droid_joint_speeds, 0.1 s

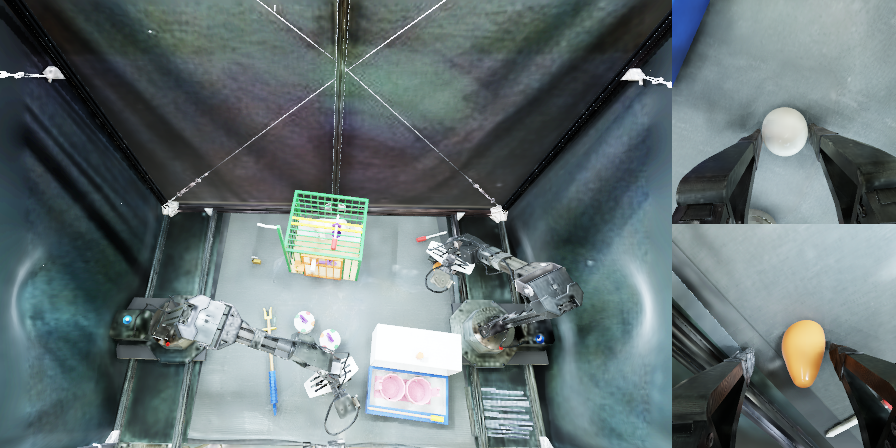R joints -66 -5 52 1 43 -125, 219 -371 17, 0 0 -100, 51 86 0, 57. L joints -14 31 -3 -12 51 53, -150 -9 18, -20 -13 -97, -48 88 -2, 37. Camera -216 10 1234, 44 -1 -90, 1 -100 2

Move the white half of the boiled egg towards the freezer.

[0.00, 0.00, 0.00, 0.00, 0.00, 0.00, 0.05, -0.01, 0.01, -0.01, 0.00, 0.00, -0.01, 0.47]
